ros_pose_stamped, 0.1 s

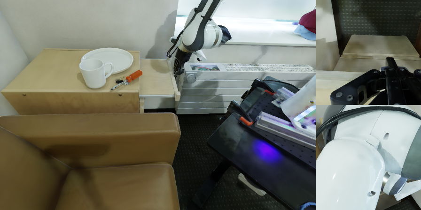R 548 39 138, 12 13 -98, -78 62 -1, 0. Camera 113 631 639, 47 -52 -71, -69 -72 6
pose: {position: {x: 0.5475, y: 0.0387, z: 0.1382}, orientation: {x: -0.433, y: 0.897, z: 0.033, w: 0.083}}
gripper: {position: 0.0000}

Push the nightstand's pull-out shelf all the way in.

pose: {position: {x: 0.5901, y: 0.0842, z: 0.1410}, orientation: {x: -0.423, y: 0.899, z: 0.047, w: 0.106}}
